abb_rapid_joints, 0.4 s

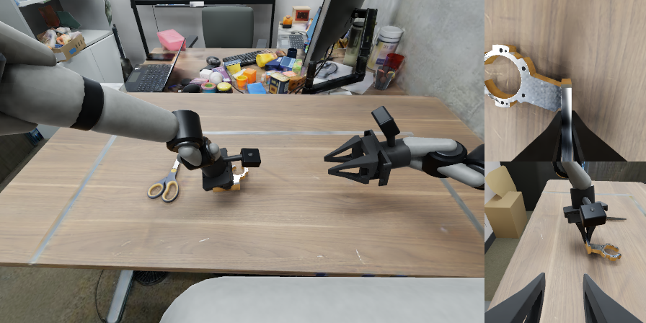R joints -45 78 -68 -107 53 -29 -57, 404 -123 176, 1 96 -26, 100 -1 1, 33. L joints -82 37 -104 -93 46 24 -20, 460 103 37, 17 -27 -95, -98 -13 -14, 8. Torso joints 678. Base. Camera 62 60 535, 70 0 -72, 1 -100 0
T_ROB_R: MoveAbsJ [-45.1,77.9,-68.0,-107.2,52.7,-28.6,-57.5], vmax, fine, tool0;
T_ROB_R: g_MoveTo 32.9;
T_ROB_L: MoveAbsJ [-81.6,37.1,-103.7,-92.7,46.0,23.5,-19.8], vmax, fine, tool0;
T_ROB_L: g_MoveTo 7.5;
Set_torso [678.4];
Set_base [0.0,0.0,0.0];

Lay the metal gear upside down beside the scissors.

T_ROB_R: g_MoveTo 34.1;
T_ROB_L: MoveAbsJ [-80.2,36.3,-103.7,-91.4,45.4,23.2,-18.9], vmax, fine, tool0;
T_ROB_L: g_MoveTo 0.0;
